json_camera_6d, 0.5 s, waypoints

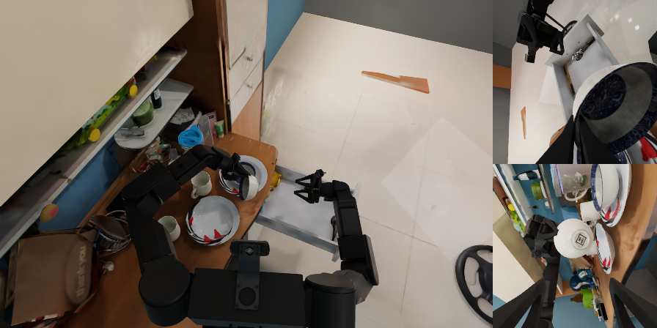R 209 95 1206, -99 -9 15, 4 71 71, 68. L 7 44 1193, 82 42 39, -54 81 24, 5. Camera 1199, 0 -57 -82
{"right": {"position": [0.209, 0.095, 1.206], "rotation": [0.167, -0.702, 0.692, 0.040, 0.706, 0.707], "gripper": 0.068}, "left": {"position": [0.007, 0.044, 1.193], "rotation": [0.216, 0.411, -0.886, -0.536, 0.808, 0.244], "gripper": 0.005}}

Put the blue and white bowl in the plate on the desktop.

{"right": {"position": [0.272, 0.136, 1.196], "rotation": [0.301, -0.675, 0.674, 0.118, 0.727, 0.676], "gripper": 0.067}, "left": {"position": [-0.026, 0.064, 1.184], "rotation": [0.387, 0.378, -0.841, -0.629, 0.775, 0.058], "gripper": 0.000}}
